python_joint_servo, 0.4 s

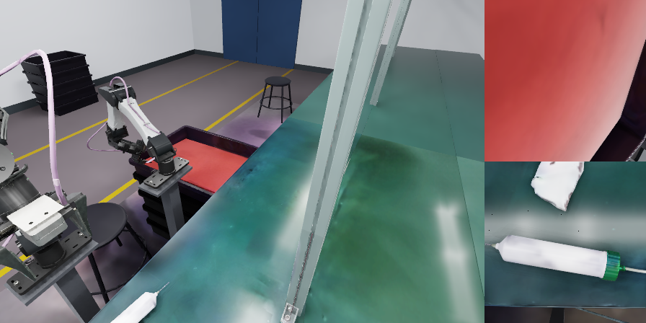R joints -12 75 90 -79 -6 -11, 275 -271 304, 46 1 -89, 1 -100 -1, 90. L joints 168 146 77 -32 49 -3, -315 426 -97, 28 71 -64, -5 68 73, 77. Camera 673 -362 678, -40 72 -57, 87 49 1
right.servo_j([-0.210, 1.302, 1.565, -1.372, -0.102, -0.191])
right.gripper.move(0.090)
left.servo_j([2.936, 2.548, 1.347, -0.563, 0.857, -0.045])
left.gripper.move(0.077)

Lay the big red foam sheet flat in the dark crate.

left.servo_j([2.989, 2.343, 1.313, -0.755, 0.788, 0.049])
left.gripper.move(0.090)
